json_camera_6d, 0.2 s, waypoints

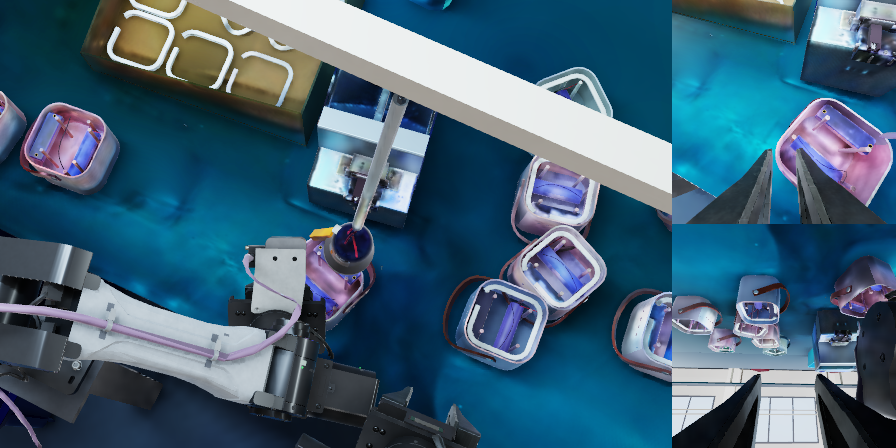R 89 175 845, 25 -37 90, -93 -36 11, 40. L -62 68 1012, 0 -49 87, 100 2 1, 17. Camera 1090, 0 -25 -97
{"right": {"position": [0.089, 0.175, 0.845], "rotation": [-0.280, 0.857, 0.432, -0.927, -0.358, 0.108], "gripper": 0.040}, "left": {"position": [-0.062, 0.068, 1.012], "rotation": [0.020, -0.872, -0.489, 1.000, 0.020, 0.007], "gripper": 0.017}}

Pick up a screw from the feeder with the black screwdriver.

{"right": {"position": [0.089, 0.175, 0.845], "rotation": [-0.280, 0.857, 0.432, -0.927, -0.358, 0.108], "gripper": 0.039}, "left": {"position": [-0.094, 0.074, 0.985], "rotation": [0.083, -0.862, -0.500, 0.995, 0.103, -0.012], "gripper": 0.018}}
